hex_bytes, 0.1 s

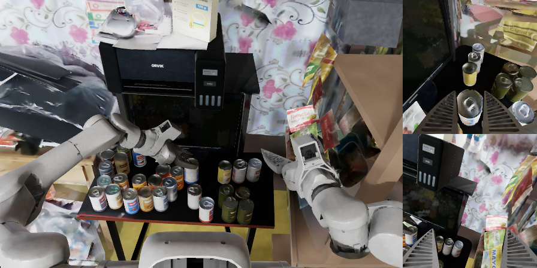R 236 604 614, -5 36 93, 94 -29 16, 119. L -19 876 807, 65 70 29, 41 1 -91, 47. Camera 1040, 1 68 73, 100 -2 0

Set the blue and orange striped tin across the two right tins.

80080080080080080002489785C8388867FF788A99
